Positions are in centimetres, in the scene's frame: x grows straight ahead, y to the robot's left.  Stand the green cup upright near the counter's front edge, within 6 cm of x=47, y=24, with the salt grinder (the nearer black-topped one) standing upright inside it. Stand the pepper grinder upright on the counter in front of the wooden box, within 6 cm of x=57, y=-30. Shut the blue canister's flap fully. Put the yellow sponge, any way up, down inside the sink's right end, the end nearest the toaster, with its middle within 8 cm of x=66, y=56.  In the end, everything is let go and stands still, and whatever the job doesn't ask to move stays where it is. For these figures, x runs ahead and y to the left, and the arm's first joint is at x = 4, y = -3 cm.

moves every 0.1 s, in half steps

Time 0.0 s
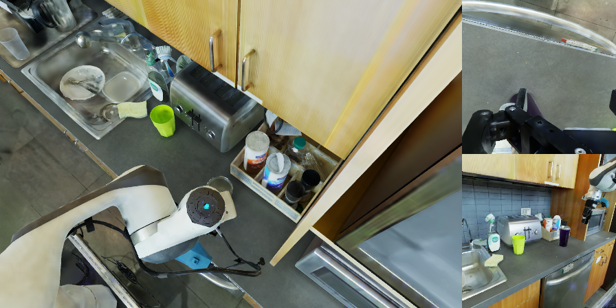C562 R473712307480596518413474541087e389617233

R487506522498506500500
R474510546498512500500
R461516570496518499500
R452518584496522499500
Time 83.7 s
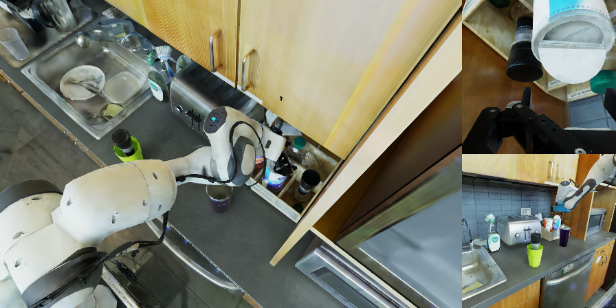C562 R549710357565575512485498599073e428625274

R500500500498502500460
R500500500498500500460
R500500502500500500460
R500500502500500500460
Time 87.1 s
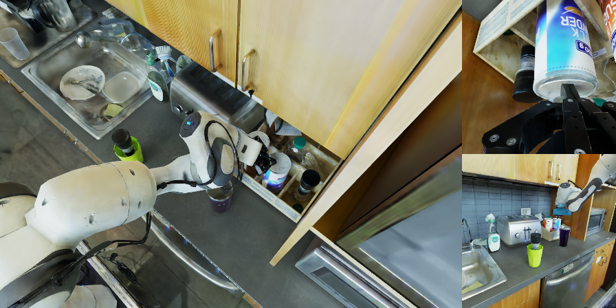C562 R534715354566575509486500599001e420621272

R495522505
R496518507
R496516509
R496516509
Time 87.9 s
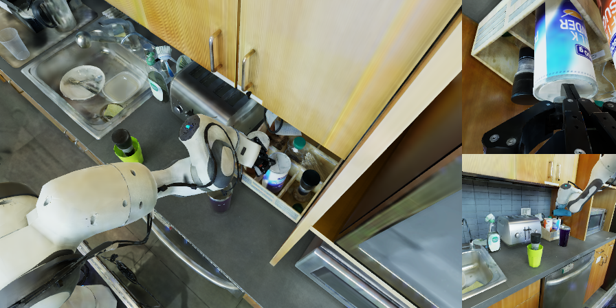C562 R534716355566575511485499599001e421621272

R499512504
R498512502
R498512502
R500498502500500502540
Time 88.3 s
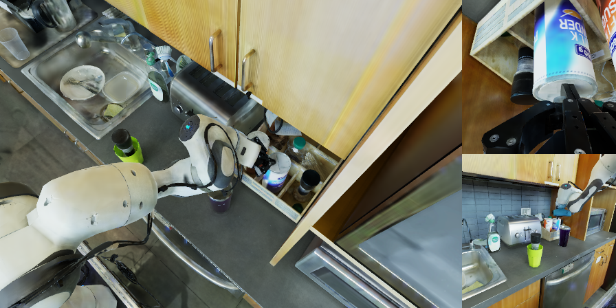C562 R534716355566574511485498599001e421621272

R502482500500500502540
R516470493499504504540
R531456486499506504540
R559456473497510504540
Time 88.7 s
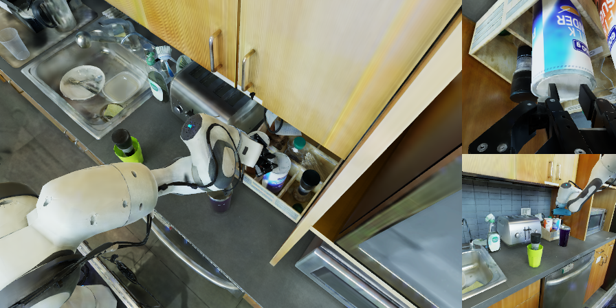C562 R535715355565575512486497599029e421621271

R577462465495512505540
R570474467495512505531
R564490474495510505523
R557502481495508505514
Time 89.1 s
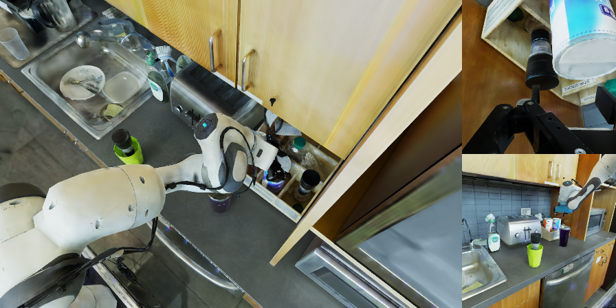C562 R545711350565575508491497600066e424622272

R550506484495506505506
R546504487495506505500
R537498489497506505500
R531496490497504505500
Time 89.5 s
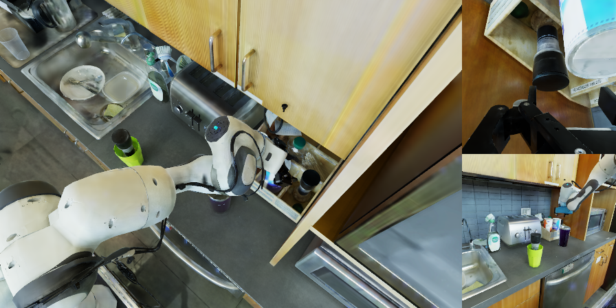C562 R550714348565576506494497600068e427624273

R526496491497502504500
R524498491
R524498491
R524498493497502504500
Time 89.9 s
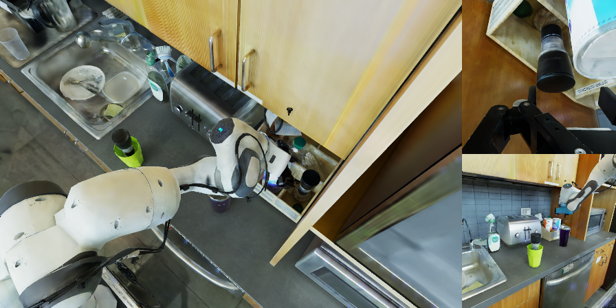C562 R552715347564576505495497600068e429625274

R522496494
R519492498
R515490499
R512488500
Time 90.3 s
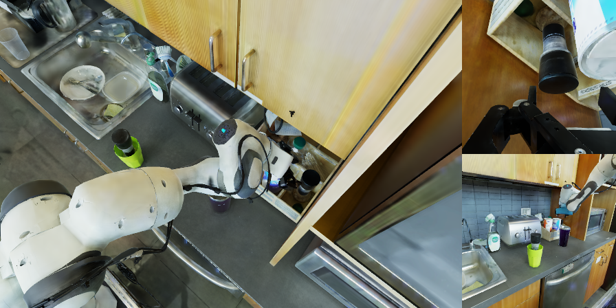C562 R553716346564577505496497600068e430626274

R510488500
R510488500
R509488498
R505494497
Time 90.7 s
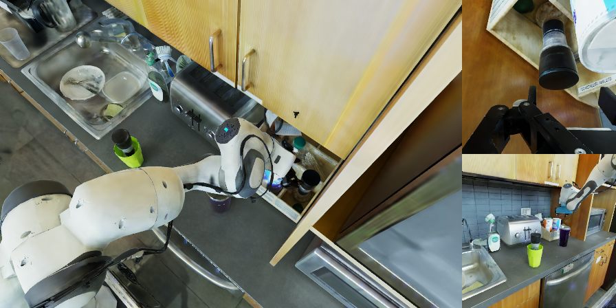C562 R555715346564577505495497600068e430626274

hold
hold
R498502502
hold
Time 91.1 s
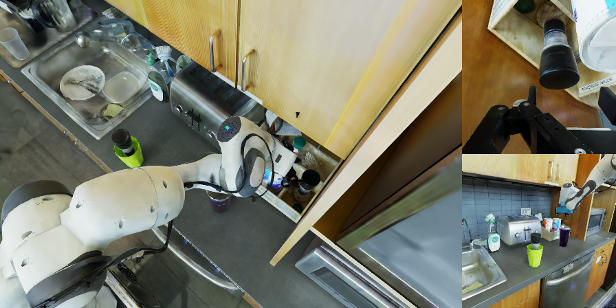C562 R555715346563577504495498600068e430626274

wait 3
R508508500
R516516501
R528530502
R540540504
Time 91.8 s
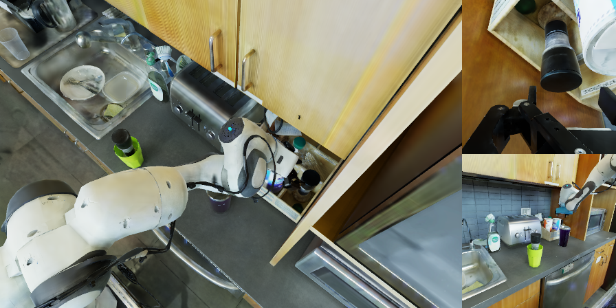C562 R556717346563578503496499600068e432627275

R546544505
R546542505
R539532508
R535524509501496496500
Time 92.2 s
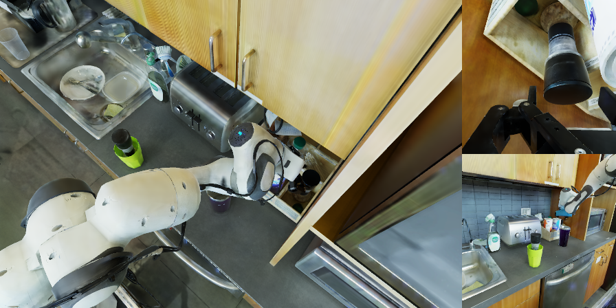C562 R560723345562579502497499600068e437631277

R531518510501496494500
R527514510501496494500
R525514509503496495500
R519508508503496495500
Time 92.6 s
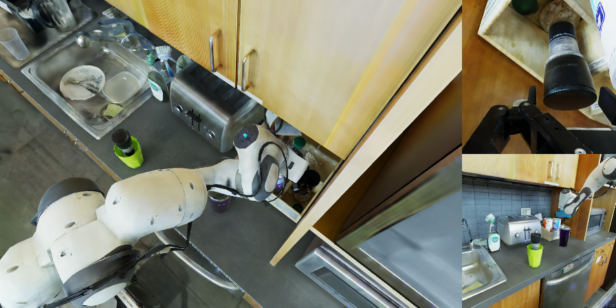C562 R564726346562579502497499600068e439633278

R519508508501496494500
R519508506501496494500
R519510506501496494500
R517508508501496494500
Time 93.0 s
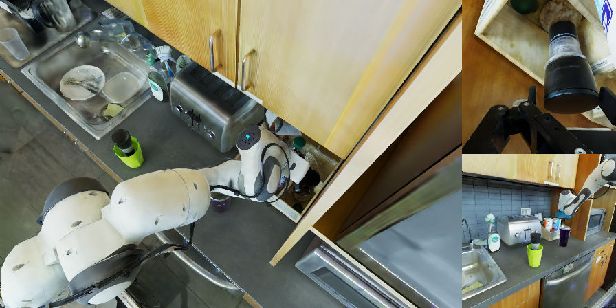C562 R565728346562579502498499600068e441635279

R515504507501494494500
R511500508501494494500
R509498506501494494500
R507496506501496494500
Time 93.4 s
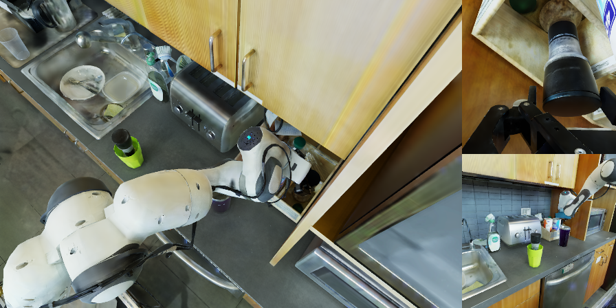C562 R566729346562579502497499600068e442636279

R507496506501496494500
R505498503501496496500
R504498503
hold
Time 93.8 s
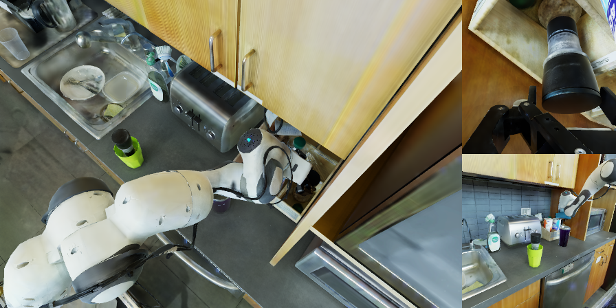C562 R567728346563578504495499600068e442636279

hold
hold
R498500502500502500460
R500500500500502500460
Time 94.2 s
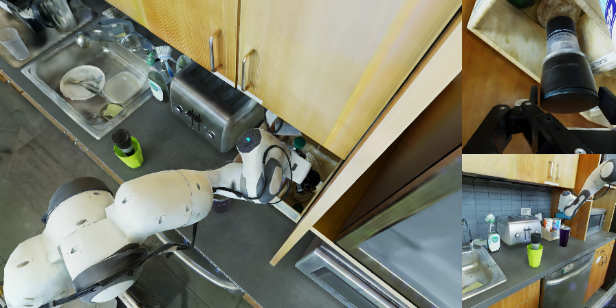C562 R567728347563577504495499600062e442636280

R500500498500502500460
R500500498500502500460
R500500498500502500460
R500500498500502500460
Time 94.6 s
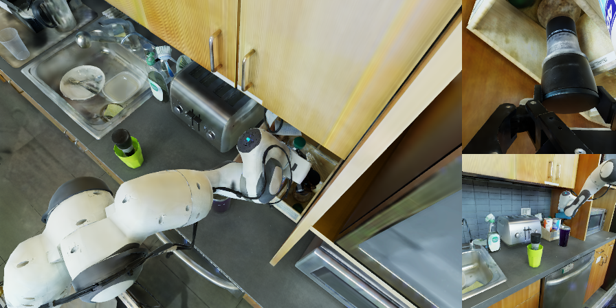C562 R567728347563577504495499600058e442636280

hold
hold
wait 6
R496488497
R495474497
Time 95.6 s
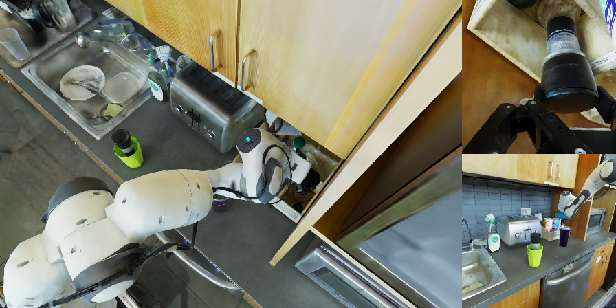C562 R567728346563577504496499600058e441636280

R488450489
R479428483
R467404471
R457392463
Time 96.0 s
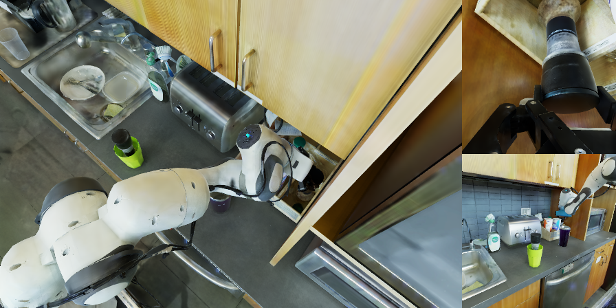C562 R568721345565576503497499600058e439633278

R439392451
R426398442501496504490
R409418435501492506490
R398438430501488506490
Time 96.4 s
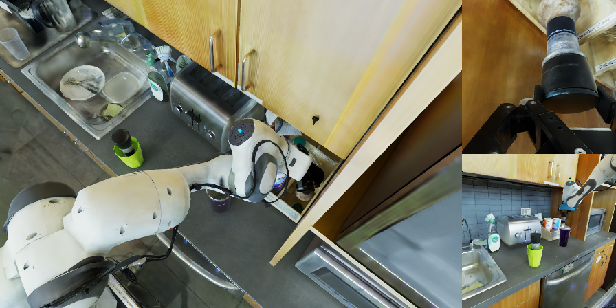C562 R562707339565576503497499600058e430626272

R401458437501488506490
R396474438501482506490
R394484440503478505490
R392490439504474503490
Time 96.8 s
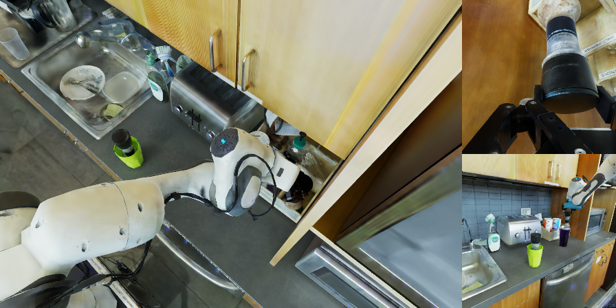C562 R552704331564577505491500600058e420620266

R391496435504474501490
R389502433504472501490
R400502439504476501490
R412520443504478501490
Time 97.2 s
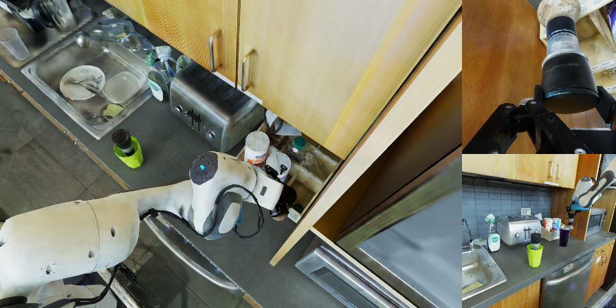C562 R540706323561578512480500598058e411616260

R421536447504482499490
R439530461504486499490
R453546470505490497490
R466552477503492495490
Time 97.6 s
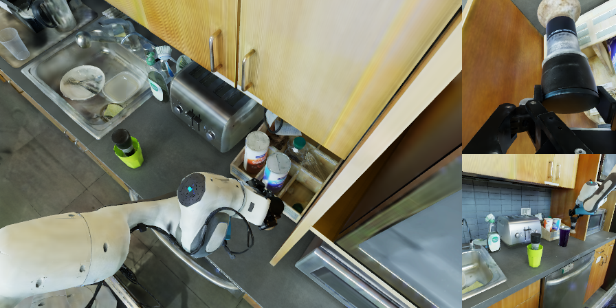C562 R533714318560579515475500597058e408615257

R475546483505494495490
R482550488505496497490
R486546497507496497490
R489540502507498497490
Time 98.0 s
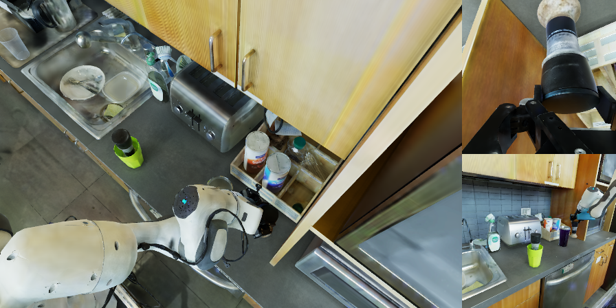C562 R530723314561578515474501597058e411616258

R495526505506498499490
R500516508506498499490
R503510513507496497490
R502508513507496497490
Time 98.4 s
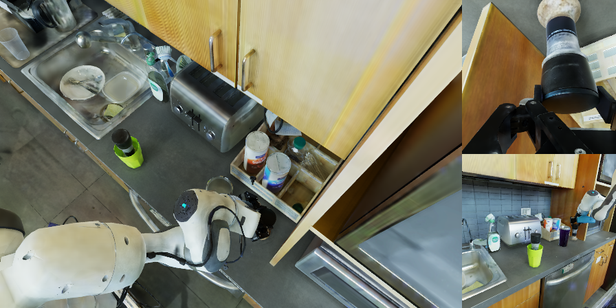C562 R530728314560578515475501597058e414617258

R502508513509496498490
R502504511509496498490
R502502513507496497490
R502504511506496499490
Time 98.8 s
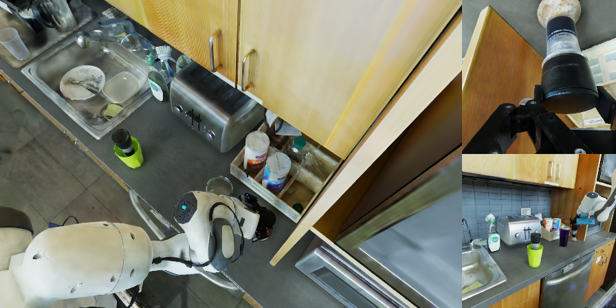C562 R530731314561578515475501597058e416618259

R500504510506496499490
R498502510506496499490
R496502507506496501490
R494502507506496501490
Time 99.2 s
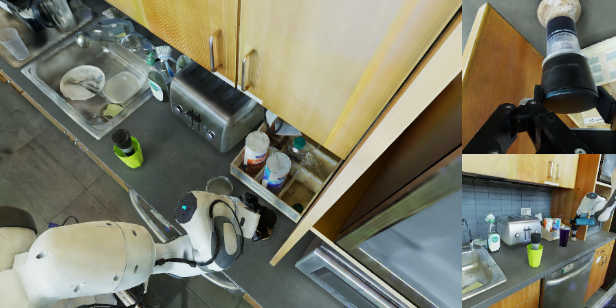C562 R531731314562577515475501597058e417618259

R494502507505496503490
R493502507505496503490
R493502507505496503490
R493502507505496503490
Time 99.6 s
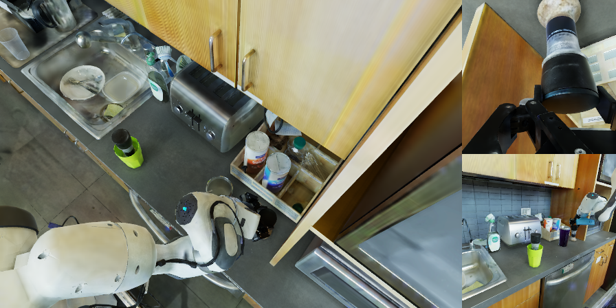C562 R531731315562577517474500597058e418618259

R493502505
R493502503
R495502503
R494502501
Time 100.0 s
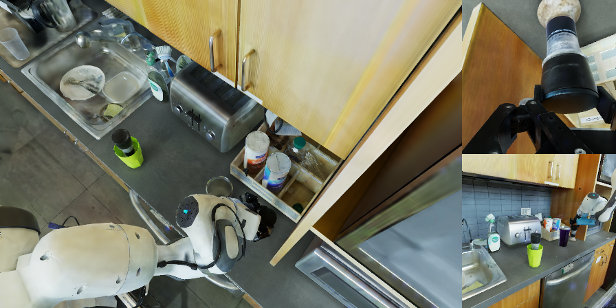C562 R530731315561577518473498596058e418618259

R494502501
R494502499
R494502499
R495502497
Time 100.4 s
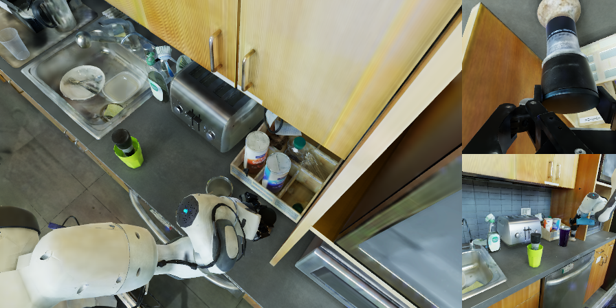C562 R530731316561577519473498596058e418618259

R495502497500500500518
R495502497500500500518
R495502497500500500518
R498498498500502500512
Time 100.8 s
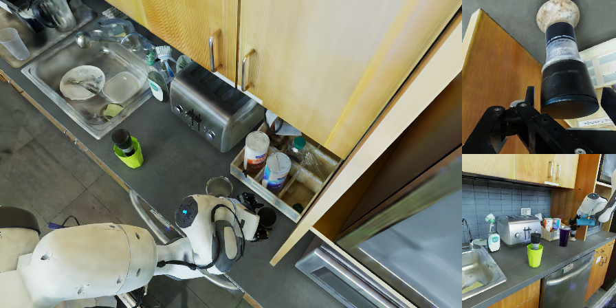C562 R529732315560578519473498596075e418618259

R504492499
R508488500
R508488500
R508490500
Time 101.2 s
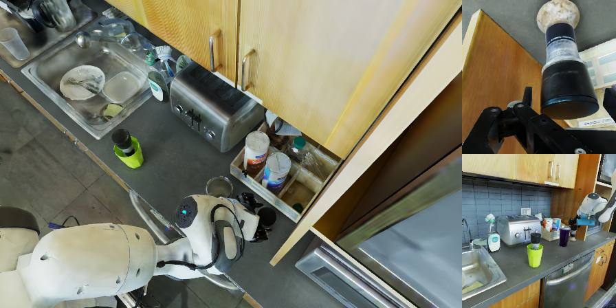C562 R529732315560578519473498596076e418618259

R506492499
R506494501
R504498501
hold
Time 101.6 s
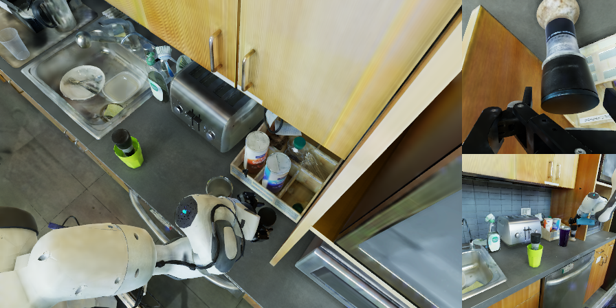C562 R530731315561577519473498596076e418618259

R496488497
R491476496
R481456494
R469442490
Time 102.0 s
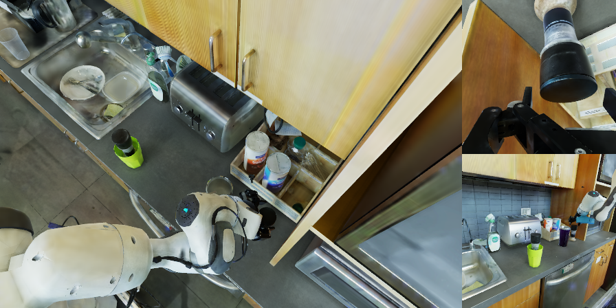C562 R531726316561577519475496597076e415617258

R458434485494496499500
R452430484492496498500
R451440482492496500500
R455448481494496501500
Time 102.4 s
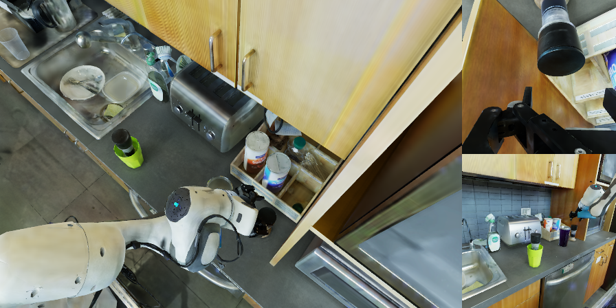C562 R527716316562576519474497597076e405615256

R465470483494496501500
R474488487
R482502488
R487508491
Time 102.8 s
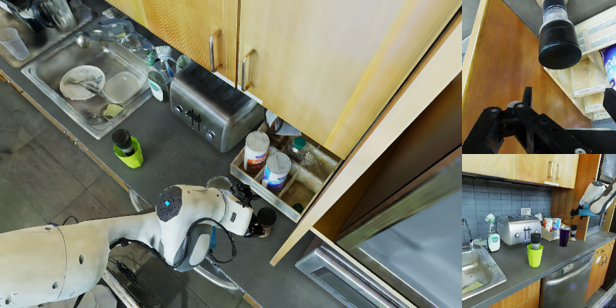C562 R525712314562576519474497596076e399614253

R489508494
R491506494
R493504496
R495502497
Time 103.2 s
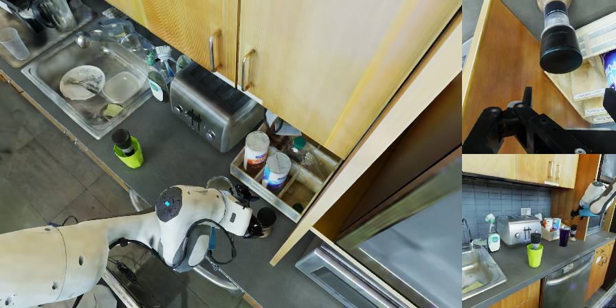C562 R524713314561577518473499596076e399614253

R496500497
hold
hold
hold
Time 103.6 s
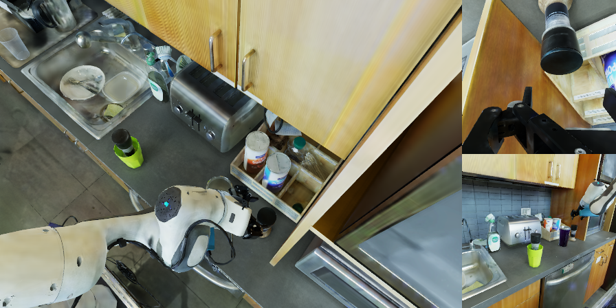C562 R523713313561577518473499596076e399614253

hold
hold
hold
hold
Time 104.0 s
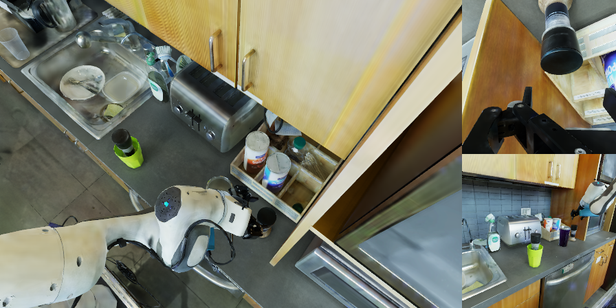C562 R523713313561577518473499596076e399614253

hold
hold
hold
hold
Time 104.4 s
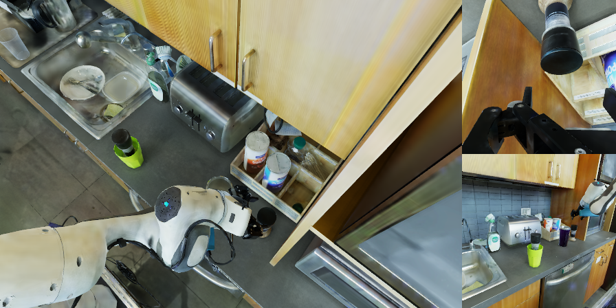C562 R523713313561577518473499596076e399614253

hold
hold
hold
hold
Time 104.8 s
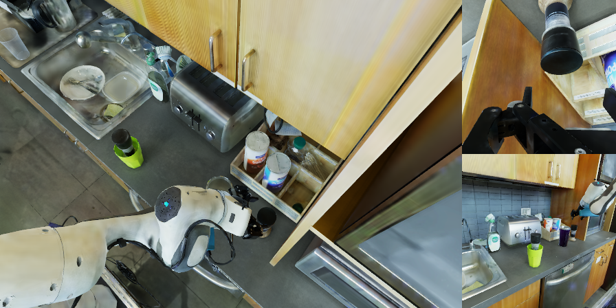C562 R523713313561577518473499596076e399614253

done
